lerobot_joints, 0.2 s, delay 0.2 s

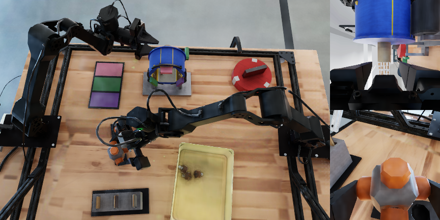R joints 2 136 94 10 -20 -14, -78 161 83, -37 78 -50, 90 44 1, 76. L joints 57 137 72 66 75 -91, 307 54 123, -32 -95 0, -1 0 -100, 49. Camera -232 -10 863, 37 3 -93, 4 -100 -1
{"right_j1.pos": 1.8, "right_j2.pos": 135.7, "right_j3.pos": 93.7, "right_j4.pos": 9.6, "right_j5.pos": -20.3, "right_j6.pos": -13.9, "right_grip.pos": 95, "left_j1.pos": 56.8, "left_j2.pos": 137.0, "left_j3.pos": 71.6, "left_j4.pos": 66.1, "left_j5.pos": 75.2, "left_j6.pos": -90.5, "left_grip.pos": 62}

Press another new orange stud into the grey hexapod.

{"right_j1.pos": 1.8, "right_j2.pos": 136.6, "right_j3.pos": 92.7, "right_j4.pos": 11.6, "right_j5.pos": -20.5, "right_j6.pos": -13.9, "right_grip.pos": 44, "left_j1.pos": 56.8, "left_j2.pos": 137.0, "left_j3.pos": 71.6, "left_j4.pos": 66.1, "left_j5.pos": 75.2, "left_j6.pos": -90.5, "left_grip.pos": 63}
